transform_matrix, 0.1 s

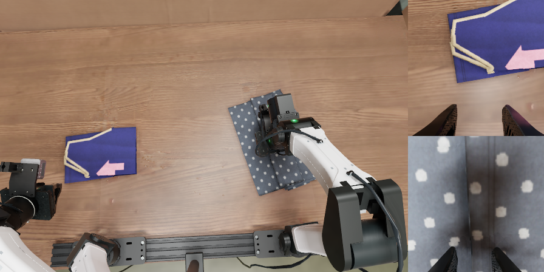R 288 -220 32, 19 2 -98, 15 -99 1, 27. L 165 357 162, 53 -6 -85, -11 -99 0, 39. Camera 68 -11 828, 30 -2 -95, -5 -100 0
right matrix: 0.970 0.152 0.188 0.288 0.150 -0.988 0.023 -0.220 0.190 0.006 -0.982 0.032; gripper: 0.027
left matrix: 0.842 -0.110 0.528 0.165 -0.095 -0.994 -0.055 0.357 0.531 -0.003 -0.847 0.162; gripper: 0.039

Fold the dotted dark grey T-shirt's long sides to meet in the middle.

right matrix: 0.974 0.160 0.161 0.286 0.157 -0.987 0.032 -0.221 0.164 -0.006 -0.986 0.025; gripper: 0.026
left matrix: 0.867 -0.109 0.487 0.155 -0.092 -0.994 -0.058 0.353 0.490 0.005 -0.871 0.149; gripper: 0.040
